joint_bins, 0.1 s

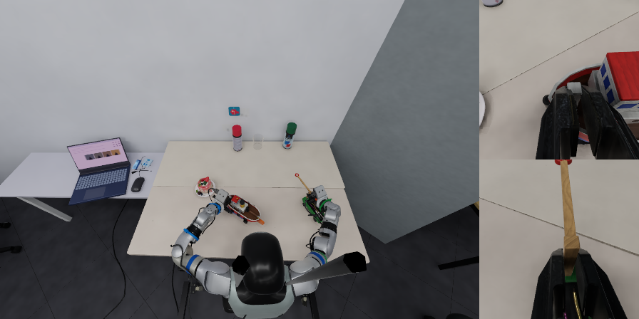R joints -46 -48 -9 51 8 20 56, 412 -306 92, 79 35 -51, 41 -91 0, 10. L joints -49 64 -39 -5 -70 32 -2, 384 127 114, 71 -49 -51, -57 -82 -1, 11. Camera -72 47 1008, 63 2 -78, 0 -100 -3

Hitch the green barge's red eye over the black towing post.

129 126 127 118 130 138 131 0 128 128 128 128 128 128 128 0
